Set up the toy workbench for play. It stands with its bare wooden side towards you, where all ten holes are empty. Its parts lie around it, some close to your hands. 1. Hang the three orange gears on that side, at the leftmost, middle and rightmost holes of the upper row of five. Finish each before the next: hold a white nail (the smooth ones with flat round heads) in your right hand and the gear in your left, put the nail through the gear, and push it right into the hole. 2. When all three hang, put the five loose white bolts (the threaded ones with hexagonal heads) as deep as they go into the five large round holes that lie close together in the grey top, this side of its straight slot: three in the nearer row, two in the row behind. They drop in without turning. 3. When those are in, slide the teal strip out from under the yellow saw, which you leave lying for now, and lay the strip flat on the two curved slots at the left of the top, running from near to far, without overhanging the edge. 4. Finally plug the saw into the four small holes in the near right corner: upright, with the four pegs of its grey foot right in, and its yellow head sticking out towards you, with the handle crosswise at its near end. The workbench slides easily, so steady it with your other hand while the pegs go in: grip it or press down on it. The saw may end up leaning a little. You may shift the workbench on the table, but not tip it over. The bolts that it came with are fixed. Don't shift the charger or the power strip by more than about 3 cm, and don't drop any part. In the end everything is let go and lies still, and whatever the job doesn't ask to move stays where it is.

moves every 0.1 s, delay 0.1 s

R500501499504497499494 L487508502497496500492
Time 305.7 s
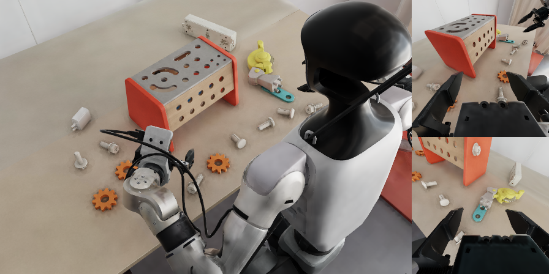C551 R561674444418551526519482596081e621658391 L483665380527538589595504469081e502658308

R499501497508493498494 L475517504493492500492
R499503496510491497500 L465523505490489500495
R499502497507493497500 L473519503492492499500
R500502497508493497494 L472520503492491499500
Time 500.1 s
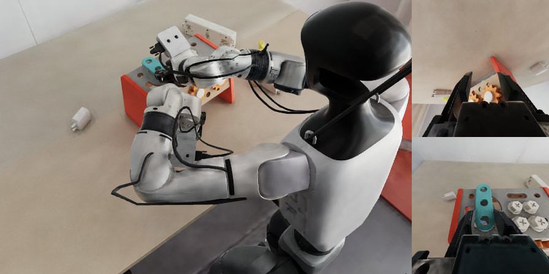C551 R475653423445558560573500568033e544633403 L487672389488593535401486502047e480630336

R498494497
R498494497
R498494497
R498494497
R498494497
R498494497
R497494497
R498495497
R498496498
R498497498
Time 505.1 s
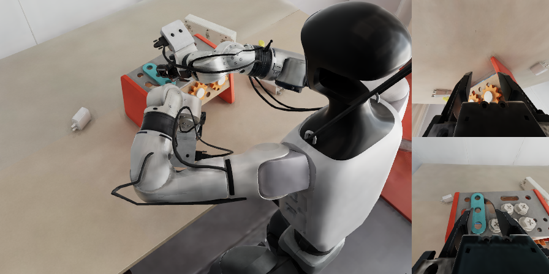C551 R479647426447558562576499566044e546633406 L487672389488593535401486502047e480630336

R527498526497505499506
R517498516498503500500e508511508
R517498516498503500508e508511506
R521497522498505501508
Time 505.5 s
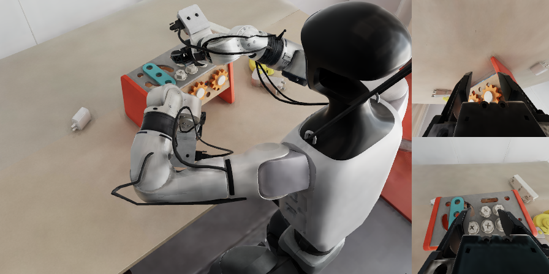C551 R486648434451561562579500562053e551635411 L487672389488593535401486502047e480630336

R528496531499507500505
R518497519499504500500
R518499517498503500508
R521500519498503500508
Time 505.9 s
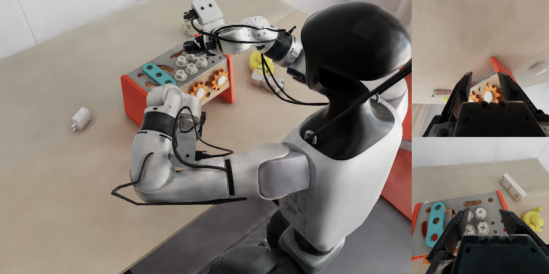C551 R495648443456562565583500555060e555637414 L487672389488593535401486502047e480630336

R527501527498505500505e514507509
R517499517498503501500e507506503
R518500518499504500506
R522502521499506500506
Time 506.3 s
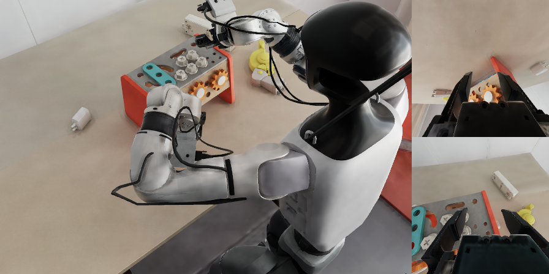C551 R503649451461564566587501550067e560639417 L487672389488593535401486502047e480630336

R528506526499507499500
R518503517499505500500
R517506515500505500506
R520510517499506499506
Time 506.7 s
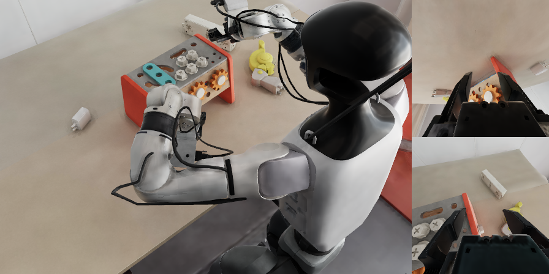C551 R511652459468566568590500543072e564641419 L487672389488593535401486502047e480630336

R528513523499508499500
R518507516500505500500
R518511514500506499500
R520515514500507499500e507510499
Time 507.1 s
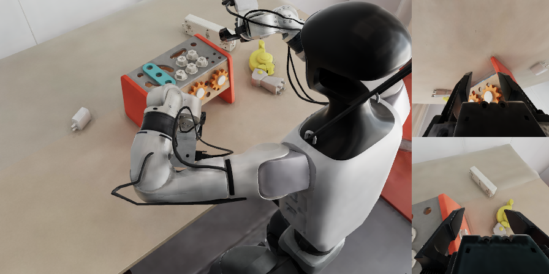C551 R520657465475567570594498535075e568644420 L487672389488593535401486502047e480630336

R527520518499510498500e510512499
R518511513500507499500
R516513511500506499505
R520521512500508498505
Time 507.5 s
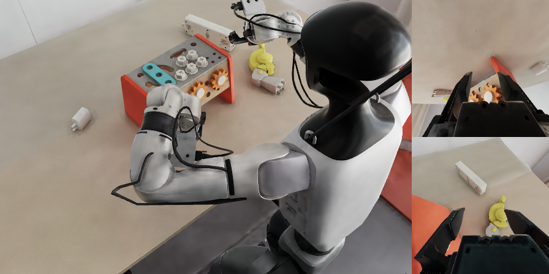C551 R528663470484569571597496525077e571647420 L487672389488593535401486502047e480630336

R524526513500510497500
R517517509501507498500
R513514507501506498500
R511514506501505499500
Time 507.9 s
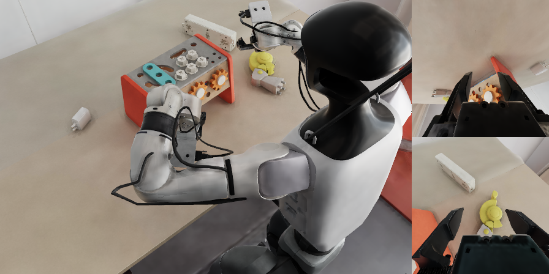C551 R535672473494569572599493515080e574650419 L487672389488593535401486502047e480630336

R510514505501505499500
R508512504501504499500
R507509504501503499500
R505508503500502499500
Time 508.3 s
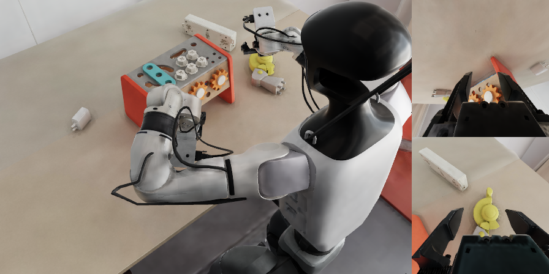C551 R539676474499569572599492510080e576652418 L487672389488593535401486502047e480630336

R504506502500502499500
R504506502
R504506502500502499500
R504506502500502499500
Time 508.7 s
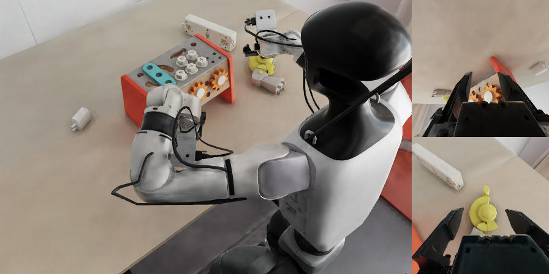C551 R540679475501570572599491507080e576653418 L487672389488593535401486502047e480630336

R502504502
hold
hold
R497500499
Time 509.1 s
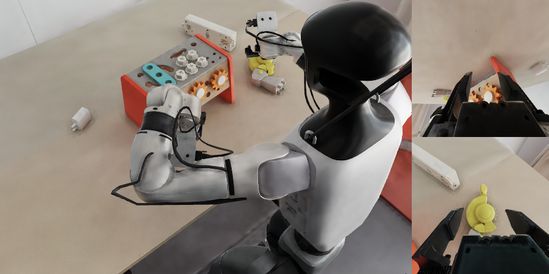C551 R542680476504570572599490505080e576653418 L487672389488593535401486502047e480630336

R497500499
R498499499
R498499500
R498499500
R498499500
R498499500
R498499499
hold
R498499500
R498499500
R497505501502500498500
R496511503503502496500
R497510503503502497500
R498508504502501498500
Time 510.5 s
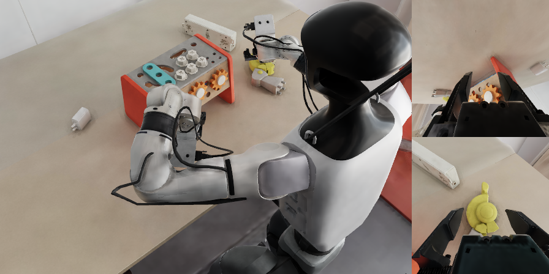C551 R541684476507569572599487503080e575654417 L487672389488593535401486502047e480630336

R498506504
R498508503
R497503502
R498503501
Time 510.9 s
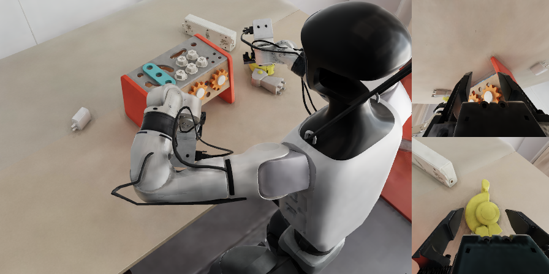C551 R541686477508568573599486503080e574654417 L487672389488593535401486502047e480630336

R497504501
R497506502
R498508501
R499504501
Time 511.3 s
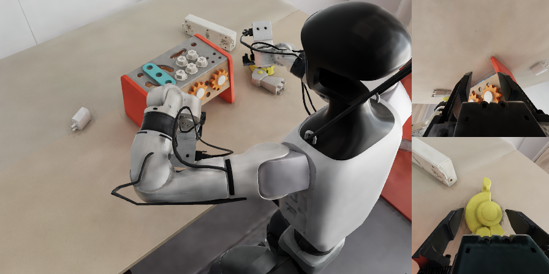C551 R541688477508568573599486503080e573654416 L487672389488593535401486502047e480630336

R498501500
R498500500501500500474
R499500500501500500474
R499500500501499500484
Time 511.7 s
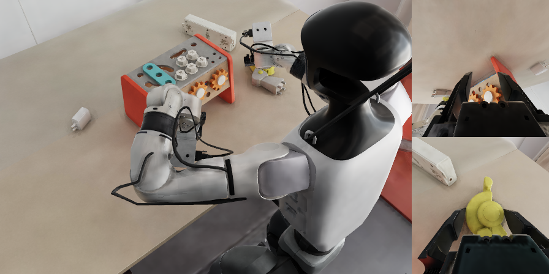C551 R541689478507567574599487502068e573654416 L487672389488593535401486502047e480630336

R499500500500499500486
R498500499500499499486
R499500499500499499486
hold
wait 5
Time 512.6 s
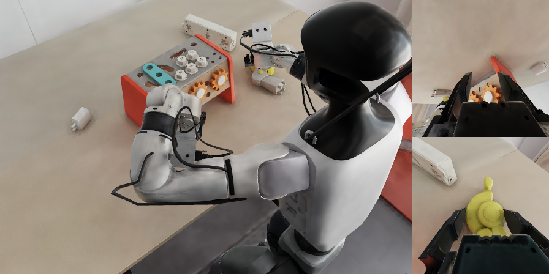C551 R541689478507567574599486503068e574655416 L487672389488593535401486502047e480630336

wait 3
R501486492500494500490
R502471484500489500490
R503470475500483501490
R500478470500479503490
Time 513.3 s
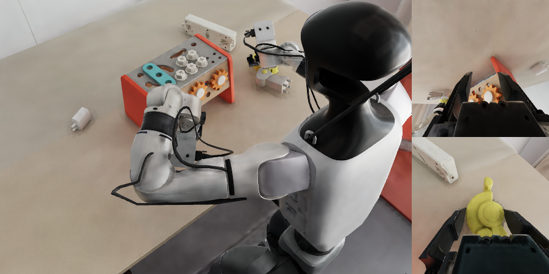C551 R542683473500568574598484514068e580656416 L487672389488593535401486502047e480630336

R501486467500477503490
R500485467501477503490
R501485467501477503490
R501487467500477503490
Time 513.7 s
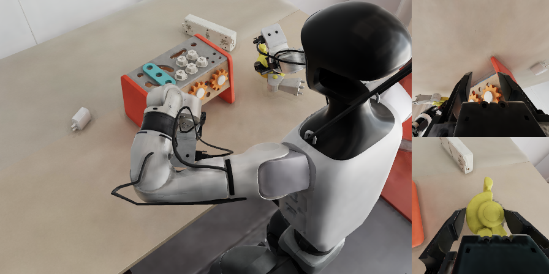C551 R544680461480568571590484541068e592658415 L487672389488593535401486502047e480630336

R502487468500477503490
R501488468500477503490
R500489469500478502490
R499489470500478502490e519497492
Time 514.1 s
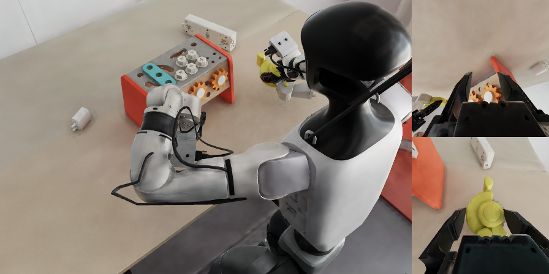C551 R545678450460568561575485565068e602656412 L487672389488593535401486502047e480630336

R497491471500478502490e516497493
R497492472500479502490
R495493475501480502490
R493494476501480502490
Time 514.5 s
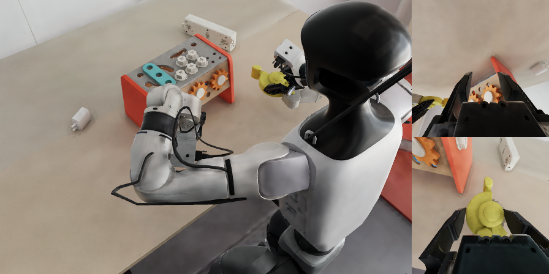C551 R543676438444569546553487584068e608655410 L487672389488593535401486502047e480630336

R491496477501479501490
R489497478501479501490
R487499478501480501490
R484501478500480500490
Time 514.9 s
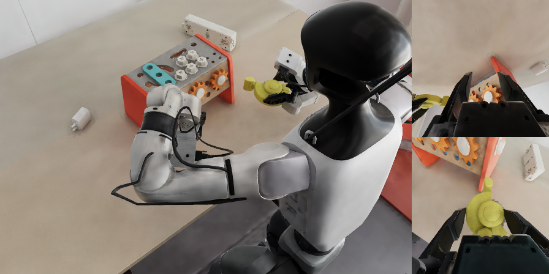C551 R539676429433568529528488595068e609653411 L487672389488593535401486502047e480630336

R481501479500479501490
R479503479500479501490
R477506480500479501490
R474506481500479500490
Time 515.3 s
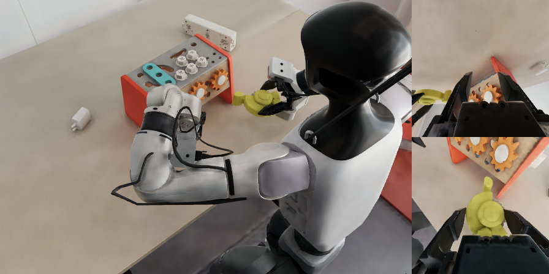C551 R531676419427568509501488599068e606652413 L487672389488593535401486502047e480630336

R472508482499479500490
R472509482499480500490
R471511482499480500490
R471510482500479500490
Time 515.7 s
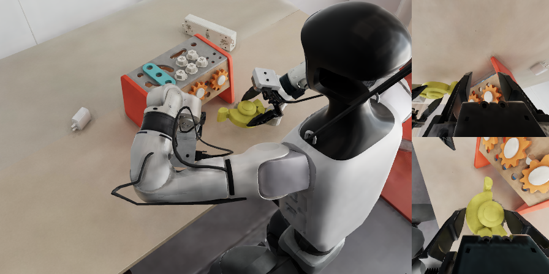C551 R521678411428568488474488596068e598651417 L487672389488593535401486502047e480630336

R470510482500479501490
R472509484500480501490
R480506490499487501490
R484506493500490501490
